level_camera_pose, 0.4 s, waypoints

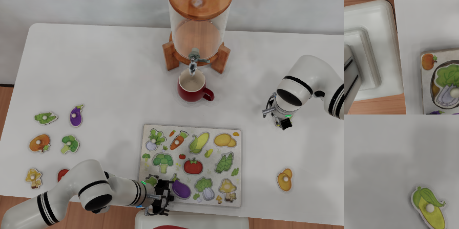R 267 796 220, 18 98 8, 38 0 -93, 22. L -50 820 -7, 39 92 -7, 18 -1 98, 0. Camera 836, -5 96 28, 100 5 0
R567699305518598508538500407022 L488705248539592493518499598000

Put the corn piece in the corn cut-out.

R576702309518598508537500407028 L487705248540592493518499598000
